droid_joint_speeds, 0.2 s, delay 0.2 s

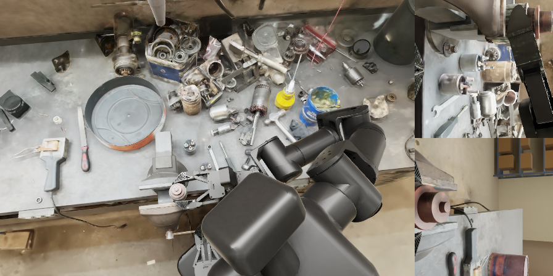R joints -15 -61 59 -152 -42 21 -23, 282 53 184, 54 79 -28, 82 -57 0, 52. L joints -8 66 -102 -134 4 -16 61, 158 43 88, 81 -54 -23, -55 -84 1, 1. Camera 109 74 1001, 28 -25 -93, -65 -76 1

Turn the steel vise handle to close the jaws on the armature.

[0.00, 0.00, 0.00, 0.00, 0.00, 0.00, 0.00, 0.89, 0.01, -0.27, 0.05, 0.62, 0.06, -0.34, 0.00, 0.97]
